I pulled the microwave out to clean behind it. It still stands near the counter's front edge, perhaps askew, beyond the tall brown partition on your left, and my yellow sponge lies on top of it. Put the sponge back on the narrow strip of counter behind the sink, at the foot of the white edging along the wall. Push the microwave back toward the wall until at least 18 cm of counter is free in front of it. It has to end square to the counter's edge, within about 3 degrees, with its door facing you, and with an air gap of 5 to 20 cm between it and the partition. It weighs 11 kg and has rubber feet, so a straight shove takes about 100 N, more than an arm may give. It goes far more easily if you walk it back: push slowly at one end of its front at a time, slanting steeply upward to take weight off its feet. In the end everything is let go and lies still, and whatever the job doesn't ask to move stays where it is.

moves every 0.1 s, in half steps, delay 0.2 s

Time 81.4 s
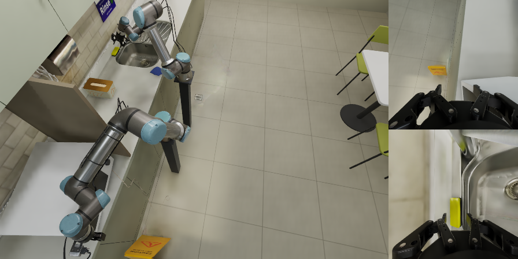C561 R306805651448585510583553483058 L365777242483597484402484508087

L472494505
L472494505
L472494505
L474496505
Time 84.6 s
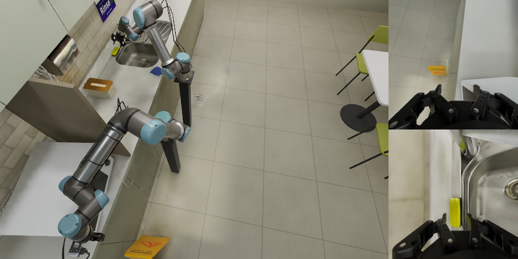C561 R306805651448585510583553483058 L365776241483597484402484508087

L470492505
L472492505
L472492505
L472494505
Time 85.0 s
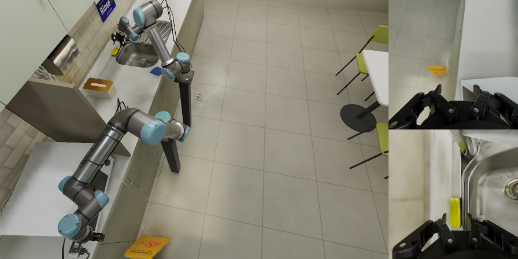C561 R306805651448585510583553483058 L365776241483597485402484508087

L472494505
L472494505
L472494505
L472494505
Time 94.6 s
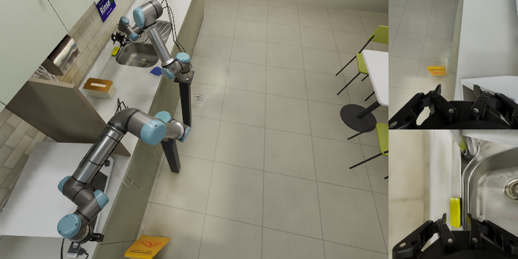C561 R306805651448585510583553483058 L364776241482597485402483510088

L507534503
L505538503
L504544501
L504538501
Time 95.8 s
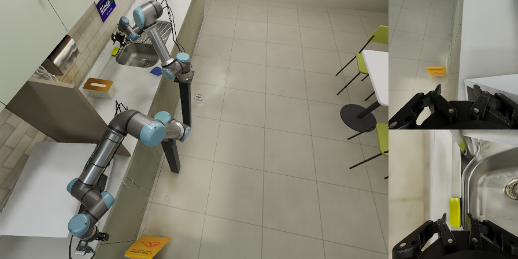C561 R306805651448585510583553483058 L365788242481597484402483512088

L502532502
L500524502
L498518502
L496512503
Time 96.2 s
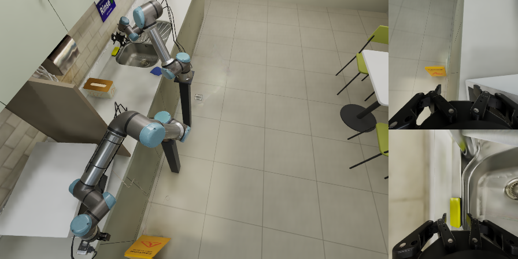C561 R306805651448585510583553483058 L365792242481597484402483512088

L494508503
L494504503
L494504503
L494502501
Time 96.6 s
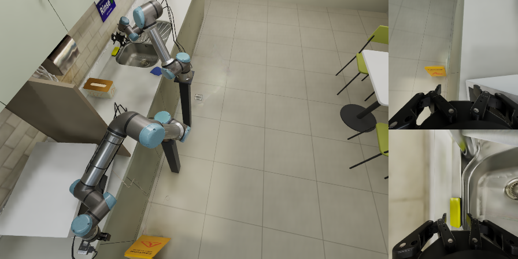C561 R306805651448585510583553483058 L365793242481597484402483512088

L494502501
L494502501
L494500501
L496502501
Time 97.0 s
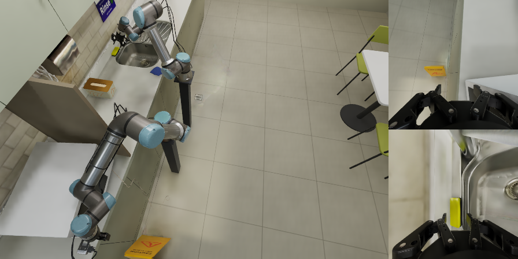C561 R306805651448585510583553483058 L364794242481597484402483512088

L496502501
L498500500
hold
L498498500
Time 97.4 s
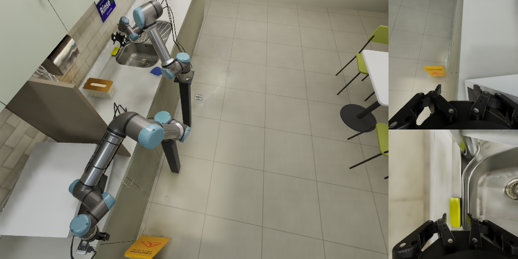C561 R306805651448585510583553483058 L363794242481597484402483512088

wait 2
L500498502
L500498502
L500496502
L498496502
L498496502
L498494500
L498494500
L496494501
L496492501
L496492501
L496494501
L496494501
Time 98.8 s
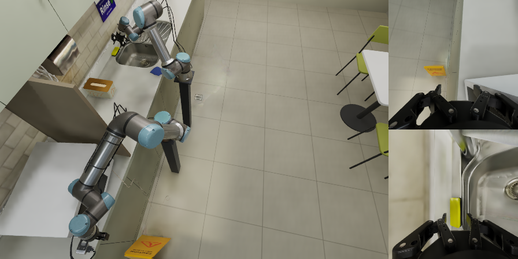C561 R306805651448585510583553483058 L363793242482597485402484512088

L494496501
L494496501
L494496501
L494496501
L494494501
L494494501
L492494501
L492494501
L492494499
L492494499
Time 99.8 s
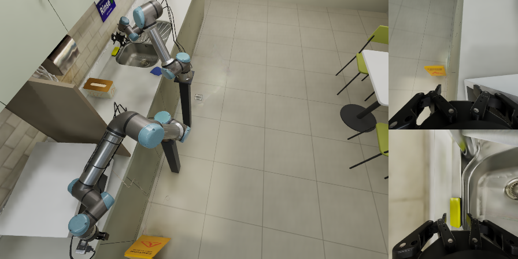C561 R306805651448585510583553483058 L363792243482597485402484512087

L490494500
L490494500
L490494502
L490494502
L490494502
L488494502
L488492502
L488492502
L488492502
L486492503
L486492503
L486492503
L486492503
L486492503
L484492503
L484492503
L484492501
L484490501
L484490501
L484490501
L484490501
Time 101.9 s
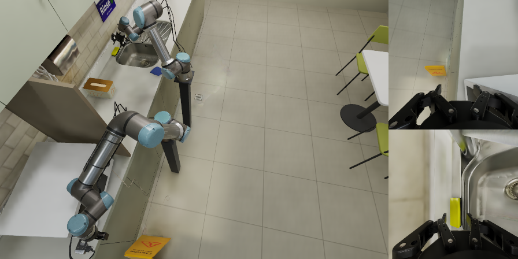C561 R306805651448585510583553483058 L363791243483597485402484512087

L482490501
L482490499
L482492499
L482492499
L482492499
L482494501
L482494501
L482494501
L482494501
L482494501
L482494501
L482494501
L482494501
L482494501
L482494501
L482494501
L482494499
L482492499
L482492499
L482492499
L480492500
L480494500
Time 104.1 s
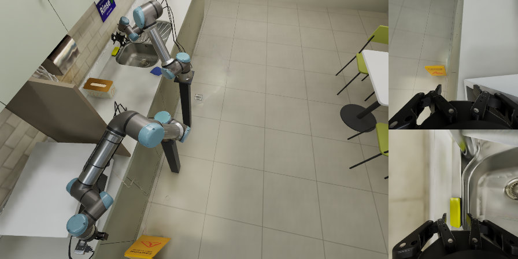C561 R306805651448585510583553483058 L363790242483597485402484512087

L480492500
L480492500
L480492500
L480492500
L478492500
L478492500
L478492500
L478492500
L478492500
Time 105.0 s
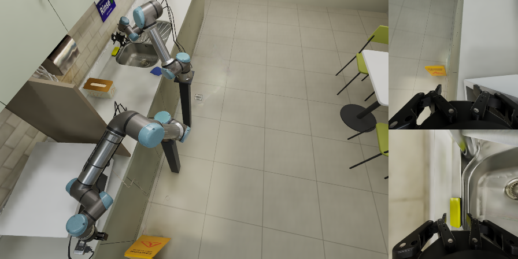C561 R306805651448585510583553483058 L363790242483597485402484512087

L478492500
L478492500
L478492500
L476492500
L476492500
L476492500
L476492500
L475492498
L475492498
L476492500
L475492498
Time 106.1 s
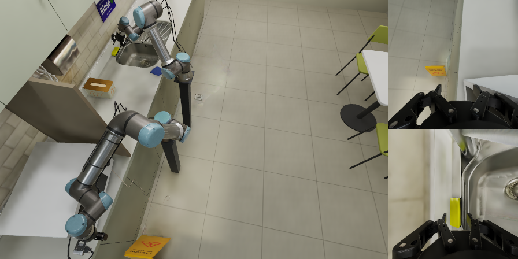C561 R306805651448585510583553483058 L363789242483597485402484512087

L476492500500504502500
L474494501
L474492501
L474494501
L474494501
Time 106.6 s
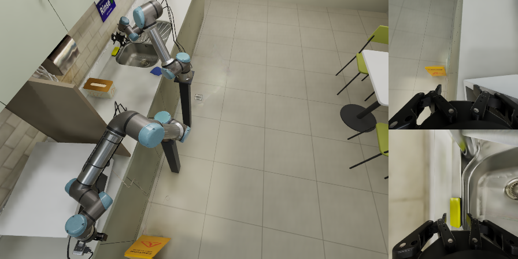C561 R306805651448585510583553483058 L363789242483597485402484512087

L474494501
L474494501
L472494501
L472494501
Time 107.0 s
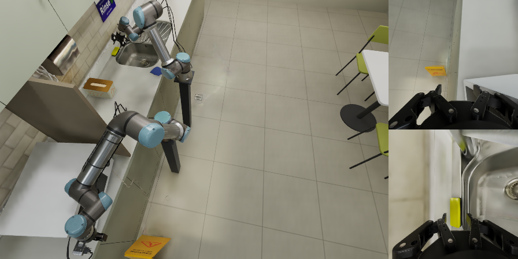C561 R306805651448585510583553483058 L363788242483597485402484513087

L471494499
L471492499
L471494499
L472494501
L472494501
L472494501
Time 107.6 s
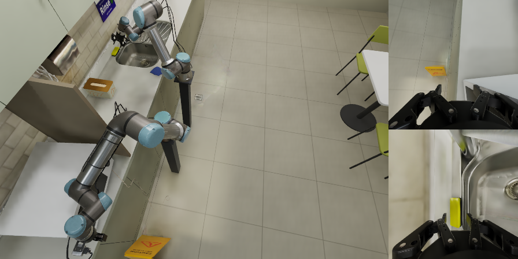C561 R306805651448585510583553483058 L363788241483597485402484513087

L472494501
L472494501
L470494501
L469494500
L472494501
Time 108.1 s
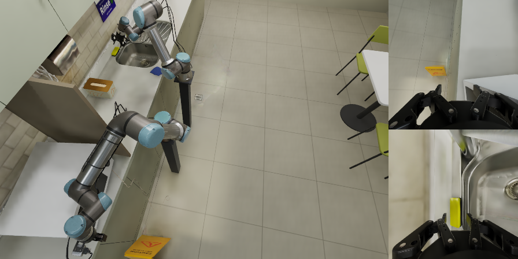C561 R306805651448585510583553483058 L363788241483597485402484512087

L470494501
L470494501
L470494501
L470494501
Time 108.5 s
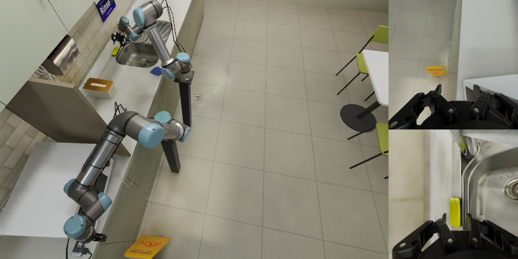C561 R306805651448585510583553483058 L363787241482597485402484513087

L470494501
L470494501
L470492501
L468494502
L470494501
L468494502
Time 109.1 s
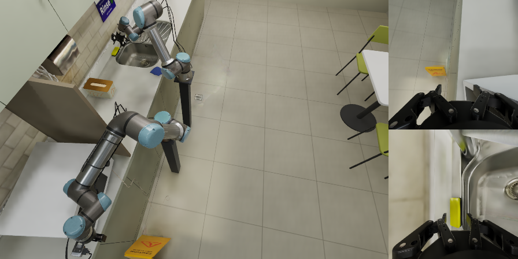C561 R306805651448585510583553483058 L362787241483597485402484513087

L468492502
L468492502
L468492502
L468492502
L468494502
L468492502501504504500
L468492502
L468492502
L468494502
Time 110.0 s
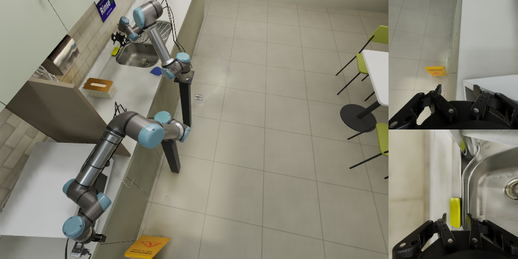C561 R306805651448585510583553483058 L362786240483597485402484513087

L468494502
L500500500500500500500
hold
L502500500
L504502501
L507510505
L511510506
L513510506500498502500
L515508505
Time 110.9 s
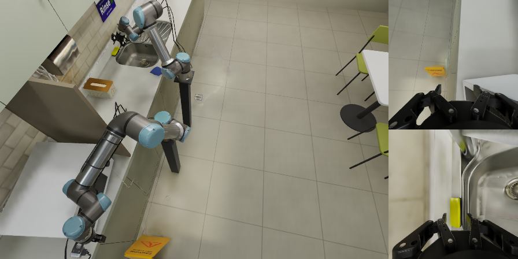C561 R306805651448585510583553483058 L362786240482597485402484513087

L515506503
L511498502
L508490501
L506484499
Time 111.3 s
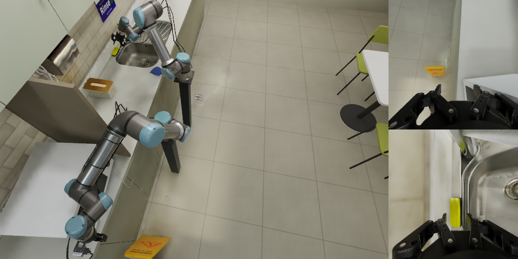C561 R306805651448585510583553483058 L363787241481597485402483513088

L506478499
L504480499
L504486499
L504492499
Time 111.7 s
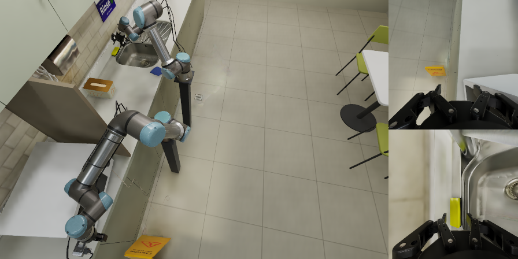C561 R306805651448585510583553483058 L364785241481597485402483513088

L504496499
hold
hold
L499496492
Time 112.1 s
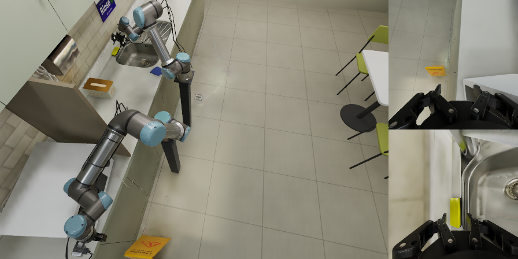C561 R306805651448585510583553483058 L364784241481597485402483513088

L493492485498498500500
L489492486
L490498490
L491504494
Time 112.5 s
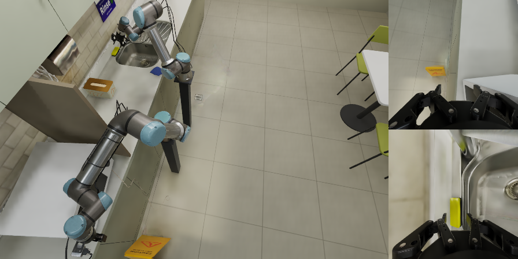C561 R306805651448585510583553483058 L364782241481597485402483513088

L491506498
L490506500
L490506500
L492506499
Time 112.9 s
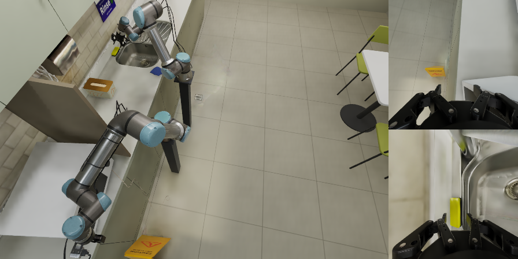C561 R306805651448585510583553483058 L363782240481597484402482512088

L492506501
L494508501
L494508501
L494506501
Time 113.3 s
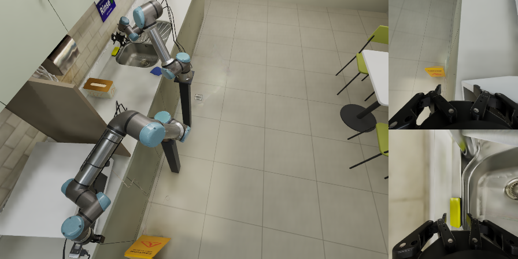C561 R306805651448585510583553483058 L362782239481597484402482512088

L494504501
L494504501
L492502501
L492502501
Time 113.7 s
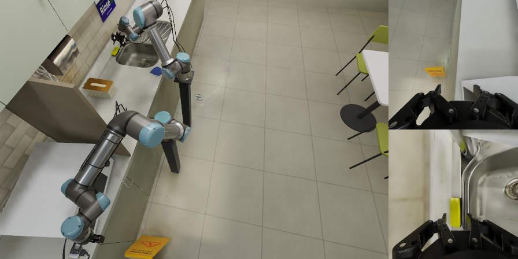C561 R306805651448585510583553483058 L362782239481597484402483512087

L492500501
L492500501
L492500501
L492498501
L490498502
L491498504
L491498504
L491498504
L491496504
L491496504
L491496504
L489496504
L489494504
L489494504
L489494504
L489494504
L489494504
L489494504
L489494504
L489494504
L489494504
L489494504
L489494504
L489494504
L489494504
L489494504
L489494504
L489494504
L489494504
L489494504
L489492504
L487492504
L487492504
L487492504
L487492504
L487490504
L487490504
L487490504
L486490503
L484490503
L484488503
L484488503
L484488503
L484488503
L484488503
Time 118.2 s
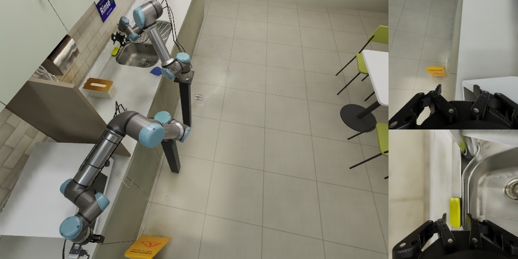C561 R306805651448585510583553483058 L362782240482597485402484511087

L482488503
L482488503
L482488503
L483486505
L483486505
L483486505
L482486503
L480486504
L480486504
L480486504
L480486504
L480486504
L480486504
